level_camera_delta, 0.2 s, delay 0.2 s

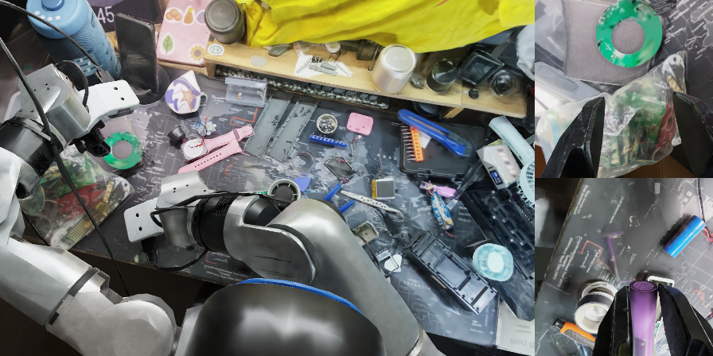R -114 636 103, -9 100 0, -28 -2 96, 19. L -284 617 232, -9 100 1, 56 6 -82, 44. Camera 737, 0 96 26, 100 0 0

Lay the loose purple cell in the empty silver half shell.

R498485492497500501481 L500500500500500500501
